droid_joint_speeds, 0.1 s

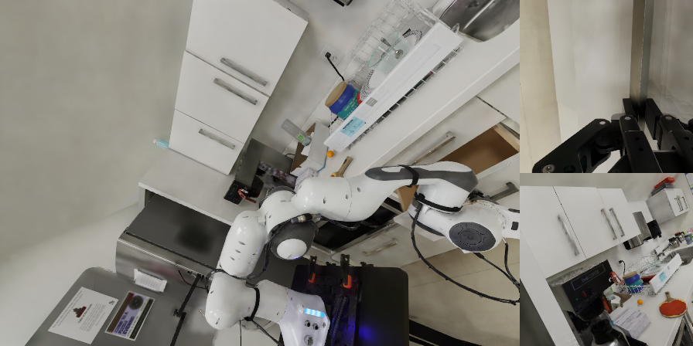R joints -57 79 6 -81 84 145 -62, 466 -416 -273, 66 20 -73, 70 19 69, 17. Camera -12 -769 512, 50 85 -16, 31 -34 -89

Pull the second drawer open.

[-0.14, -0.08, -0.13, -0.16, -0.02, -0.12, -0.14, 1.00]
